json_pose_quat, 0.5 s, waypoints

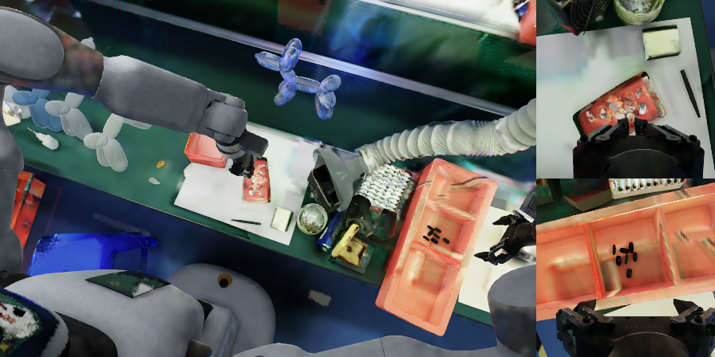R 437 -671 150, 4 10 -99, 94 -35 0, 100. L 429 -47 84, -2 -17 -98, -99 15 0, 10. Camera 144 -198 966, 31 11 -94, 33 -95 0
{"right": {"position": [0.437, -0.671, 0.150], "rotation": [0.028, -0.820, -0.571, -0.043], "gripper": 0.100}, "left": {"position": [0.429, -0.047, 0.084], "rotation": [0.066, 0.650, -0.755, 0.059], "gripper": 0.010}}

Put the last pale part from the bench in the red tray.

{"right": {"position": [0.438, -0.671, 0.150], "gripper": 0.102}, "left": {"position": [0.429, -0.046, 0.054], "rotation": [0.065, 0.650, -0.755, 0.059], "gripper": 0.005}}
